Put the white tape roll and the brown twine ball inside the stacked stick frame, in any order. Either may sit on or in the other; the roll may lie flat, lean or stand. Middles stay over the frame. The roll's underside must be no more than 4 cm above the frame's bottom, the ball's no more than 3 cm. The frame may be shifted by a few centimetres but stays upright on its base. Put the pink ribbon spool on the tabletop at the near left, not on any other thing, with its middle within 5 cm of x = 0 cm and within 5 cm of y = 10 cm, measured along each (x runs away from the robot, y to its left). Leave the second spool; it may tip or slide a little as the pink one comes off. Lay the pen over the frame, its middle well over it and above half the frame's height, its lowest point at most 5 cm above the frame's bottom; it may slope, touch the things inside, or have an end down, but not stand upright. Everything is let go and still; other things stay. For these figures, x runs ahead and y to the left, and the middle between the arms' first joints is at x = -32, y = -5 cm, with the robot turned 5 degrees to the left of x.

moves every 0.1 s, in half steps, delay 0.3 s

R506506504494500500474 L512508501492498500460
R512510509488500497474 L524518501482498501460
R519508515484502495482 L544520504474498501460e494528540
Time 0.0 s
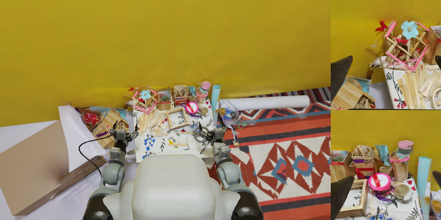C567 R551773357482527595598500519098e587748199 L445776355509530595599502490096e426752196

R523512519480502497500 L552522507468496500462e495540560
R525512521478502497500 L564522507468498498474
R527512521478502495500 L564520509468498498487
R527510523478500495500e543514564 L562524507466496498500e298490704
R529512523476500495500e606480583 L556542499456500508500e305472749
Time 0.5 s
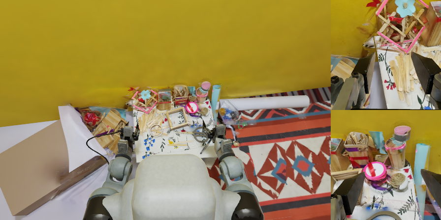C567 R555778359484544589598501518077e592749206 L454785355506553585600501493037e422756208

R531516524476502493500 L562556493447500509500e388482747
R525520521476500491500 L556558493445498513500e455490730
R525522519476498491500e619416612 L556552499447498513500e506498703
R529522521476500493500 L558542507453500510500e510476695
R529522521476500493500 L557530515464498504500
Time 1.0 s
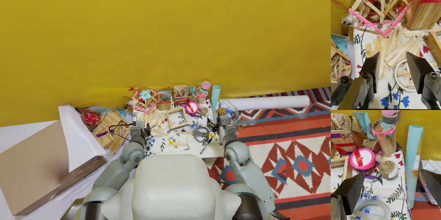C567 R562783364487565575599502516077e614742229 L471794354504579561600496498034e402754252

R525518519478500493500e554428589 L539524518472496507500
R523512515486500493500e535446562 L509516520482498509500e486408625
R517510513490500496500 L513512517486500505500
R512512509488502497500 L522518505484498501500
R515508511490502498500e516464539 L522514507486498501500e519468551
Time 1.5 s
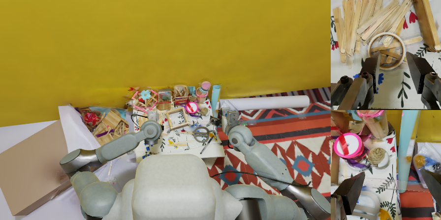C567 R567788368490578562599500516077e631726250 L483801355501594534600499500034e400741292

R514506509492500498500e514466531 L512512507488498501500e514466545
R512506507494500498500 L512506509492498502500
R506504504 L508504504
R506506502496500498500 L508506502496500500500e505468530
R506506502494500498500e509472522 L508508500492500502500e504456538
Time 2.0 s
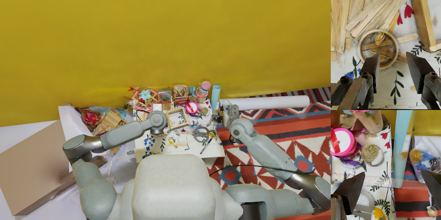C567 R569789370491582556599501515077e634720257 L487804356500597524600499501034e403734303

R510504504e509470524 L504504508494498504500
R510504506496502498500 L510506506494498502500
R504506502 L506504502e505478518
Re502492506 Le497478514
Re504488504 L498498506
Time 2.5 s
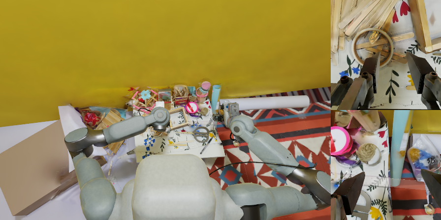C567 R571790370492585553599500515077e635716261 L490806355500598518600500502034e406729309

hold
hold
hold
hold
L498522500500498500489
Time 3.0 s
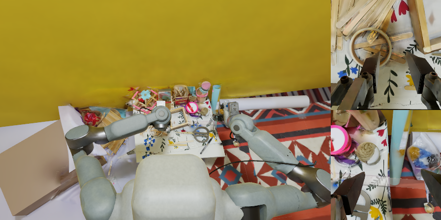C567 R571791371493585552599500514077e635715262 L490806356499598517600500502034e406727310

L496544498500496500489
L497560490498498500492e502496502
L500562490e504492508
L496544500
L498530500
L502516498500500500477
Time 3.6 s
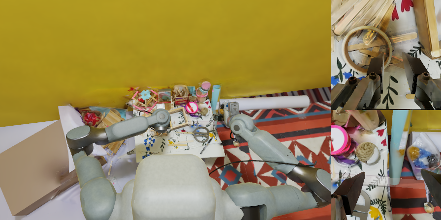C567 R571791371493585552599500514077e635715262 L489817356500598517600500504023e407727310

L502508494500500500477e504494506
L504502498500500500488e504492508
L504500498
L504500498
L504500498
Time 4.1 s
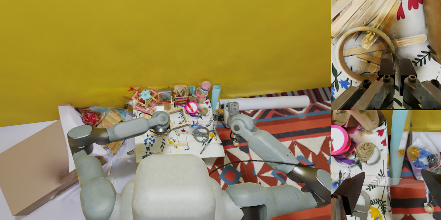C567 R571791371493585552599500514077e635715262 L489820356499598518600500504004e407727311

L502480498
L502458498
L510430508
L513416513502502498496e495444528
L539442526502514494496e510444537
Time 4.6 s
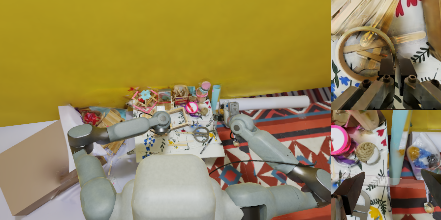C567 R571791371493585552599500514077e635715262 L490817355499599517600500504004e408724313

L554472537502522492496
L547492526498520494496
L547494530498518494496
L556494537498520492496e539474530
L556494535500518492496e539470530
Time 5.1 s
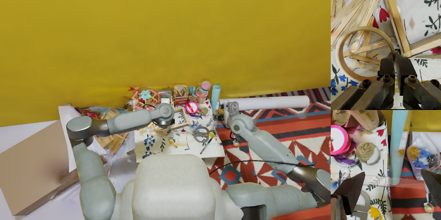C567 R571791371493585552599500514077e635715262 L500805360507599516599495489004e412716319

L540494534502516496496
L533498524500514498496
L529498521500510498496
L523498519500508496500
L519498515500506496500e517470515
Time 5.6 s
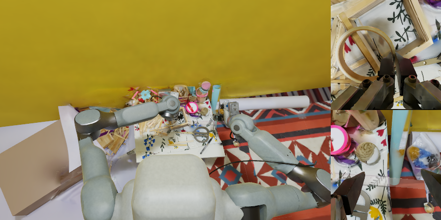C567 R571791371493585552599500514077e635715262 L512804366514598514596490475000e418712324

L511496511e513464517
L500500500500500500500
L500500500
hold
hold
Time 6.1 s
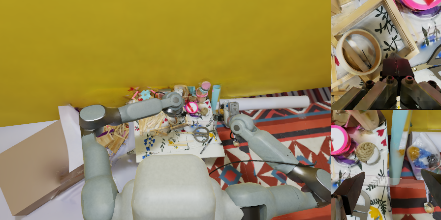C567 R571791371493585552599500514077e635715262 L517804369517598513595487471000e422708326

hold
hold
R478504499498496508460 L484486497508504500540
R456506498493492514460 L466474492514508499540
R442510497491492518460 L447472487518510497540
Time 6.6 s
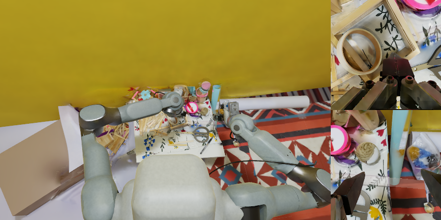C567 R571791371493585552599500514077e635715263 L516804369517598512595487471000e420707326

R436510499491490520478e495498526 L439474483520512497540e419466470
R444512497491490518490e497492526 L445478477518510499540e431462473
R452510502493492516500 L443484479518510499532
R446510501493494518500 L437490479518512499517
R444510497491492518500 L431494479516510499506
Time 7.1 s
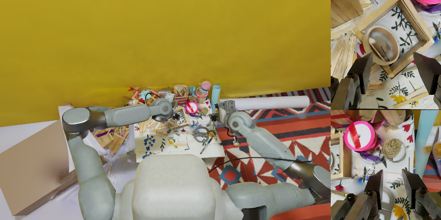C567 R555793370473586544596518522025e633716267 L502797367521594528592492461074e403703318

R452510498491492516500e495494530 L437490477516510497500
R458510500493494514500 L435490479518510497500
R464508500496494510500 L445494481514508499500
R458508500493494512500 L459498480510506498500e460480460
R448510499491492516500e490498532 L465496484510506498500e466480462
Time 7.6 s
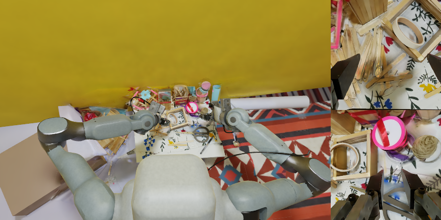C567 R543795369459583537591533526025e632717273 L487795365525588541588498452085e388699308

R448512497493492518500e490498532 L474498491506504500500
R454510500493494516500 L492500496
R460510500493494512500
R462508500493494512500
R466510500496494510500e493490530
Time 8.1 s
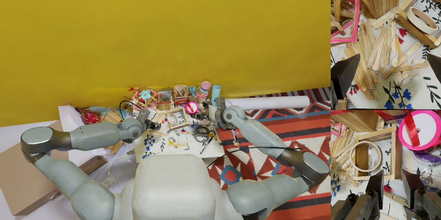C567 R531797369446579529583547529025e629717279 L479794362527585545586500448085e380696299

R466510498496494510500e492484534
R464508498494494510500 Le502486506
R464508498493494512500 Le504484506
R470506499496496510500
R478508499496496506500e493486528
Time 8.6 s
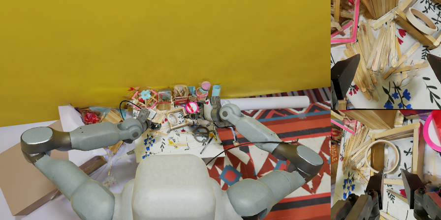C567 R521799369436574522576557531025e626717285 L479794362527585546586500449085e380695299

R474508497496496508500e492478532
R476506501498496506500
R476508499496496506500
R474506499496496508500
R486504499e495480524
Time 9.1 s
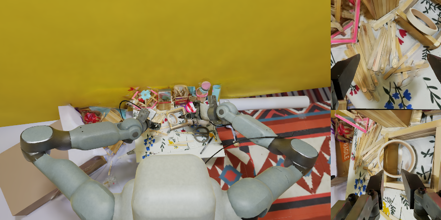C567 R513800368429569517570565531025e623716292 L479794362527585546586500448085e380694300

R490506498498498504500e495472526
R488504499 Le504488506
R486506499498498504500 Le504488506
R488502497
R492506500498498502500e493482522
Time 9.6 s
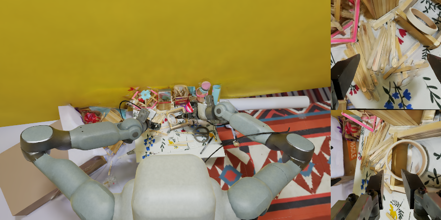C567 R509800368425565514566569531025e621714296 L479794362527585546586500448085e380693300

R486506495498496502500e491478526
R484504499500496502500
R490504500
R496504498
R498502496e498490510
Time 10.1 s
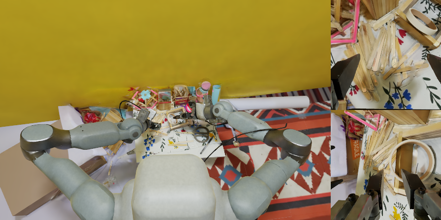C567 R506801368423563512563571532025e620712300 L479794362527585546586500448085e381692301

R498502496e498490510
hold
R496498500
hold
hold
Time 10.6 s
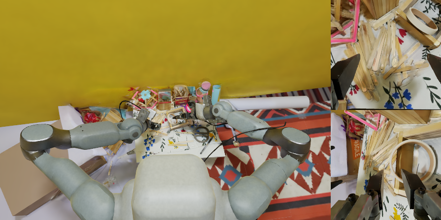C567 R506801368423563512563571532025e619711301 L479794362527585546586500448085e381692301

hold
hold
hold
hold
R484512501500502500493
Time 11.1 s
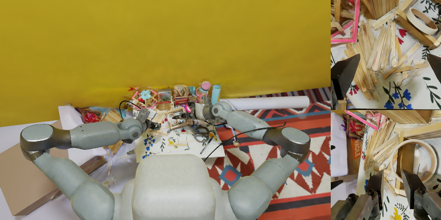C567 R506801368423563511563571532025e619712301 L479794362527585546586500448085e381692301

R470526503500506498493
R468532498500504496495
R474528497500502496500e481504521
R480522501e481498521
R486520503
R496512506500502500482
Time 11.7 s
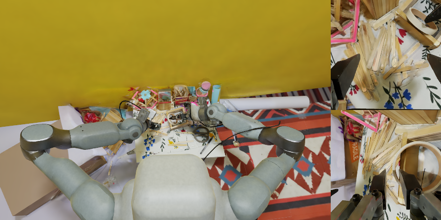C567 R498806368425564514565570530019e616714304 L479794362527585546586500448085e381692301

R502506504498502500482
R504506500498500500491
R504504500
R502504500
R502504500
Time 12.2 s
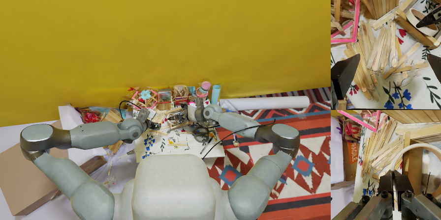C567 R497808369425564514565570530004e613714306 L479794362527585546586500448085e381692301

R506498500502496492497
R508492500507492486497
R506484502511484483497
R510486500513480479497e491454530
R510492500513480477497e486448533
